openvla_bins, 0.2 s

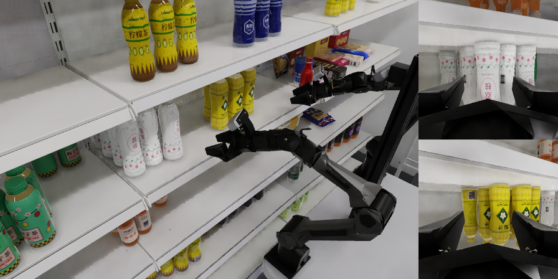R 325 -164 1161, -87 15 46, -33 52 -79, 70. L 17 14 901, -86 7 51, -42 50 -76, 69. Camera 928, 0 -81 -58

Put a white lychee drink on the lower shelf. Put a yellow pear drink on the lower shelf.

87 135 124 129 135 125 209 108 118 137 129 125 119 205
